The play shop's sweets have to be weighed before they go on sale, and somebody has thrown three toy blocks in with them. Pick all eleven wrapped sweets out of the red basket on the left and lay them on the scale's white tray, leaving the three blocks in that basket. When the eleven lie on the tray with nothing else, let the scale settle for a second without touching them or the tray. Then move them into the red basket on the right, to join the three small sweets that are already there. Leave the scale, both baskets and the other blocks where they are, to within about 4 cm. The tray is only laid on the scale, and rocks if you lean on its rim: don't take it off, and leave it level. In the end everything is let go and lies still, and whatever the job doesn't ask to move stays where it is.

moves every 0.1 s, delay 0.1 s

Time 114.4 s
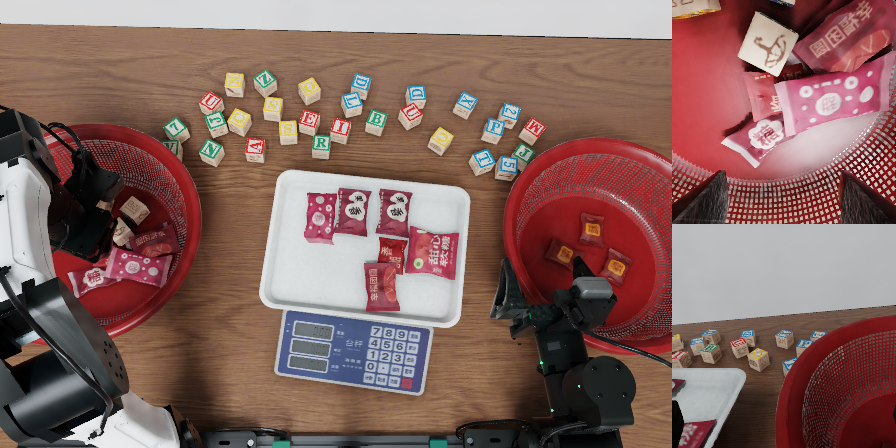C569 R579682307494506600599509506100 L420703315500600499592500460053

L483530478500556499500
L484533479500556499500
L490538482500545499500
L495543485499535498500
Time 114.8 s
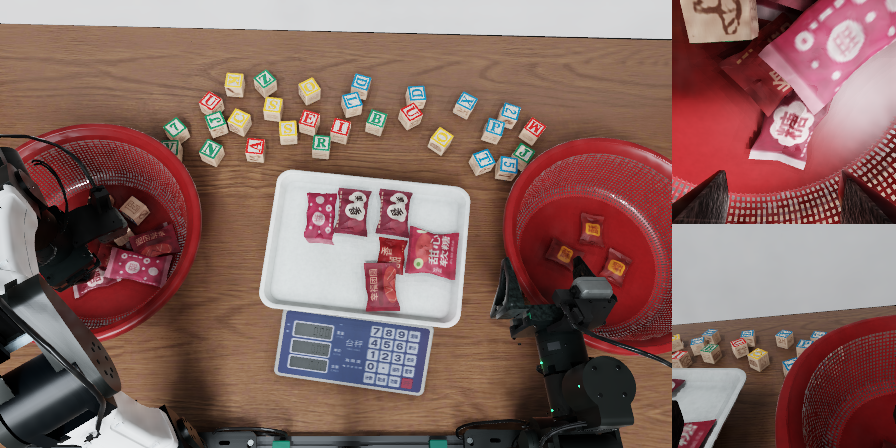C569 R579682307494506600599509506100 L413712311498600501559502420053

L501538487497522497500
L504533487496512496500
L505524489497505496500
L504521490498502496500
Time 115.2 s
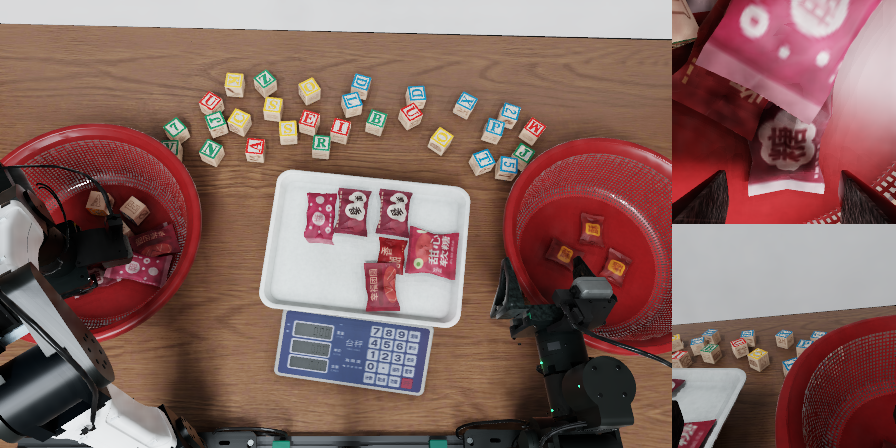C569 R579682307494506600599509506100 L411721310498600501538502408053

L504520490497500496500
L505519489496499495500
L506517489496498495500
L505514490497498496500
